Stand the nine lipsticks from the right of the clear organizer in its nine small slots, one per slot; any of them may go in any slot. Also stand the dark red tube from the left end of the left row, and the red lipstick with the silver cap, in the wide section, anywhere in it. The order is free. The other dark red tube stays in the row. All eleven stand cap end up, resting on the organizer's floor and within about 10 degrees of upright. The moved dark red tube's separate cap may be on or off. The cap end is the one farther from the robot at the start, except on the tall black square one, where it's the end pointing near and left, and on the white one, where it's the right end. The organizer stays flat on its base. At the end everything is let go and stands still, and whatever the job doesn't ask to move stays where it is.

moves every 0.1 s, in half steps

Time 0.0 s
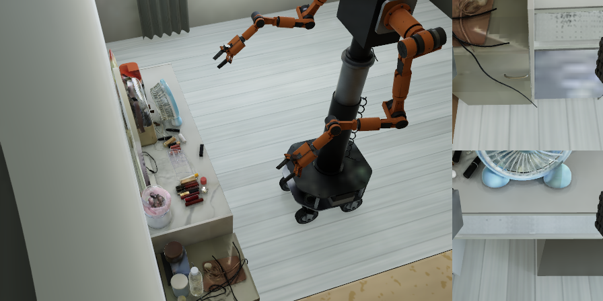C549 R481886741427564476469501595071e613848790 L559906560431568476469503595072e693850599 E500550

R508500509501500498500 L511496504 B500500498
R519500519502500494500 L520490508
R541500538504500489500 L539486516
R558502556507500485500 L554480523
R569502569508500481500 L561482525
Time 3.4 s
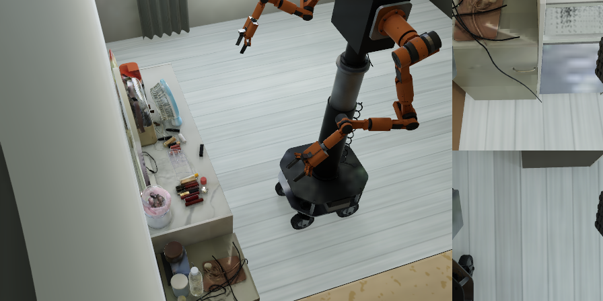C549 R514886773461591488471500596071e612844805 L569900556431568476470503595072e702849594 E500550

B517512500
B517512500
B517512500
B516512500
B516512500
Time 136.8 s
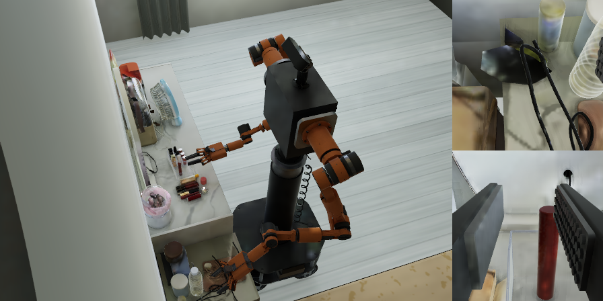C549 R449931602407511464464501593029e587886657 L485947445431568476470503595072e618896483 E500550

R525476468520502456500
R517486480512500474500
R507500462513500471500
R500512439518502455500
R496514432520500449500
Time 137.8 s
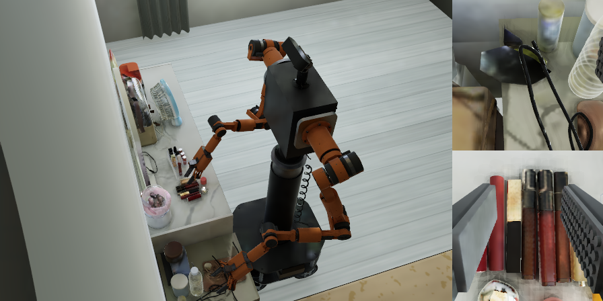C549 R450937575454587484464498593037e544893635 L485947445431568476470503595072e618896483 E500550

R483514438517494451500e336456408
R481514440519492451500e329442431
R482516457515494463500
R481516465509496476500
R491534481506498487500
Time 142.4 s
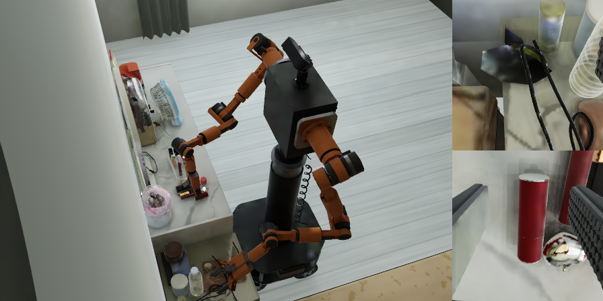C549 R461949564505600503454500589045e502879623 L485947445431568476470503595072e618896483 E500550

hold
hold
R500510506500500500486
R501520511499500502486
R501520509500500500489
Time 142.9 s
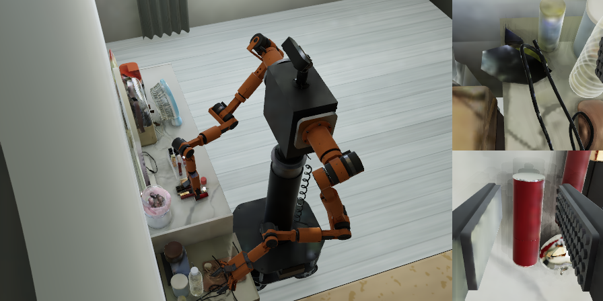C549 R461952565504600503455500589031e502880624 L485947445431568476470503595072e618896483 E500550

R503516505
R501522502
R502530501e496506513
R504528499e495504511
R506524495
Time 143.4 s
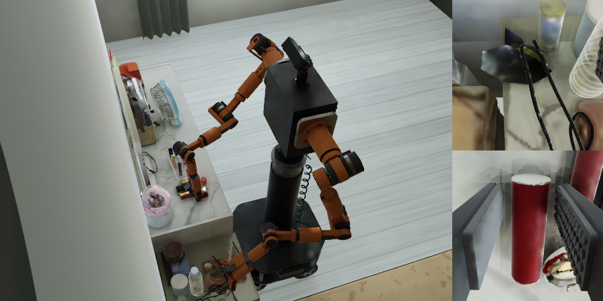C549 R462958565505600502455500589030e502880626 L485947445431568476470503595072e618896483 E500550

R501514496500498500483
R500504500500498500483
R500500500498500499488
R500500500500500500493
R500502500500500500493
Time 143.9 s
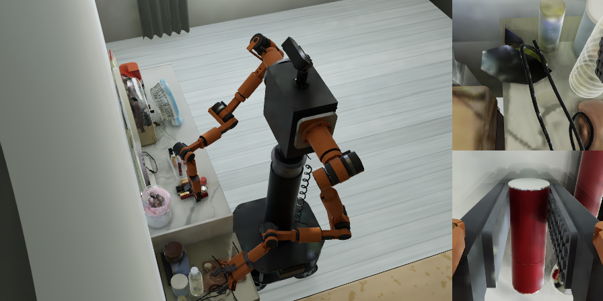C549 R462959565505600502454500589020e502880626 L485947445431568476470503595072e618896483 E500550

R500500500500500500493
R498482499
R497464497
R495452503497500503490
R495444511496498507490
R494460521488496519490
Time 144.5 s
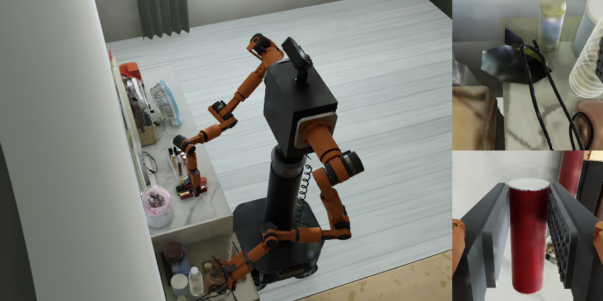C549 R460947566499600499453501588020e503882630 L486947444431568476470503595072e618896483 E500550

R492478527480494530490
R494480540476490539490e558560618
R494478546471488547490e573558644
R497480551470490549490
R496480553471490547490
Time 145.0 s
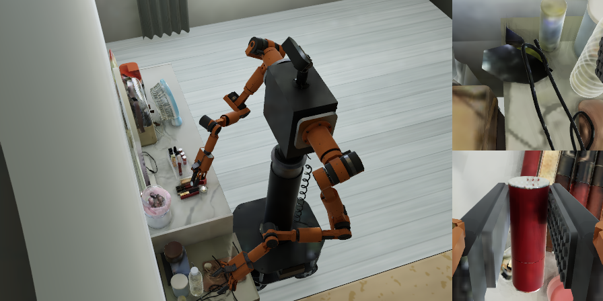C549 R457940575461588472444502583020e521895664 L486947444431568476469503595072e619896483 E500550

R492484558469492547490
R489488564469494547490
R488494572472494544490
R485496577470494543490
R484498579470496543490
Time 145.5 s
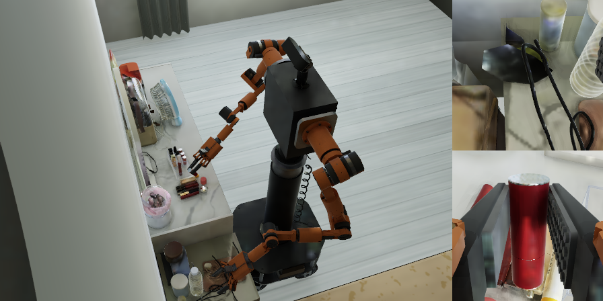C549 R452936592432550447439501579020e546890702 L486947444431568476469503595072e619896483 E500550

R488496572469496541490e614466546
R489498564474502538490
R492504560477510533490
R492512548482524526490
R491514537485538521490
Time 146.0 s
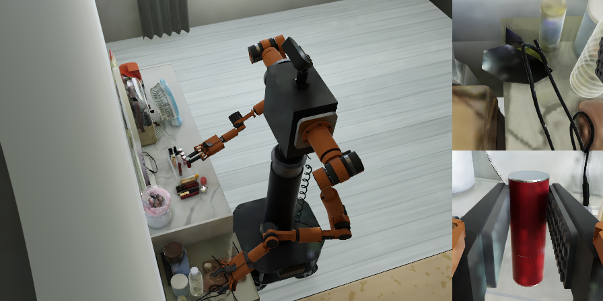C549 R448936609415514449448498586020e575888690 L486947444431568476469503595072e619896483 E500550

R484510518488534513490
R474506511489526509490
R471508499494512505490
R469508491
R483504495
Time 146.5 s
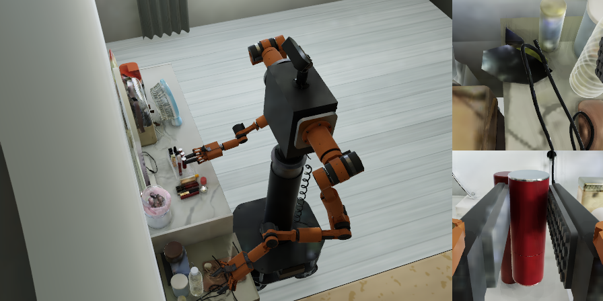C549 R442939610408506462462500592020e578891669 L486947444431568476469503595072e618896483 E500550

R496502499
hold
hold
R500510500
R501518498
R500526500
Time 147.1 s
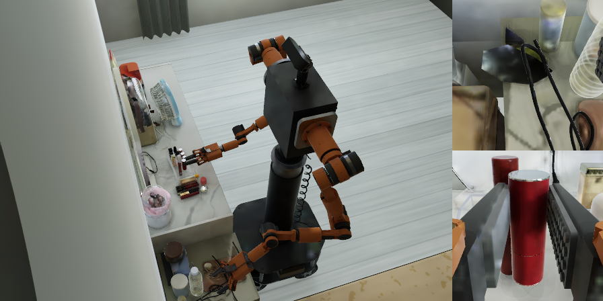C549 R442942610408507462462500592020e577891668 L486947444431568476469503595072e618896483 E500550

R498530499
R498524499
R501514498
R501506498502500501516
R500502500502500501516
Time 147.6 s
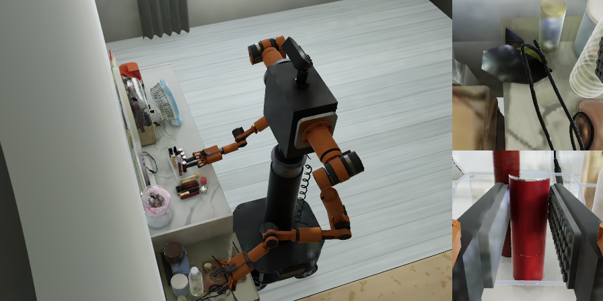C549 R442946610408507462462500592027e575892666 L486947444431568476469503595072e618896483 E500550

R500502500500500500513
hold
hold
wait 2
R515494511
R531488520
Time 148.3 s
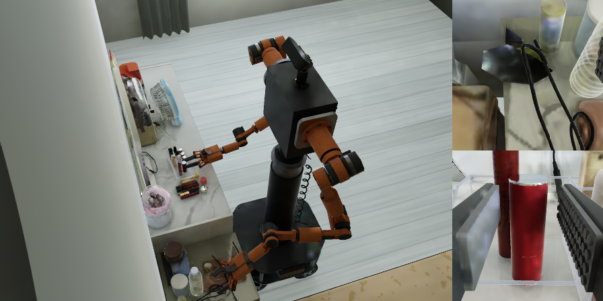C549 R444945611408506462462499592033e577891668 L486947444431568476469503595072e619896483 E500550

R551478532501500496538
R564464545502500494538
R567454554502500492527
R565452560503500490510
R548466546502500492500
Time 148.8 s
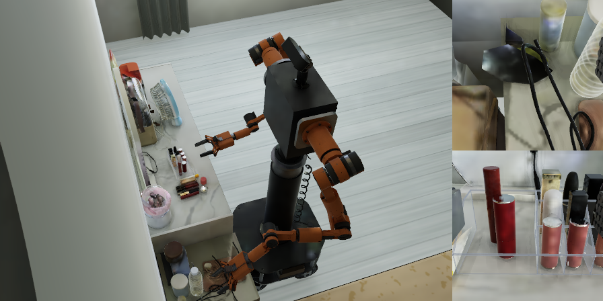C549 R459934624408512462462500592070e594881681 L486947444431568476469503595072e619896483 E500550

R532478531
R516492517
R505500506
R500502500
hold
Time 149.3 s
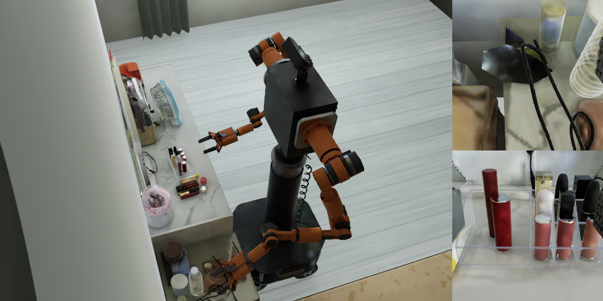C549 R463932627408513462462500592070e598877685 L486947444431568476469503595072e619896483 E500550

hold
hold
hold
hold
hold
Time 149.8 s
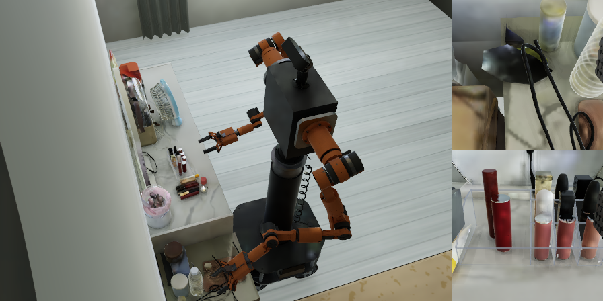C549 R463932627408513462462500592070e598877685 L486947444431568476469503595072e619896483 E500550

hold
hold
hold
hold
hold
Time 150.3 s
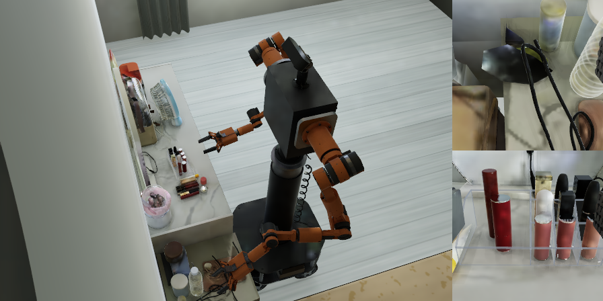C549 R463932627408513462462500592070e598877685 L486947444431568476469503595072e619896483 E500550

done
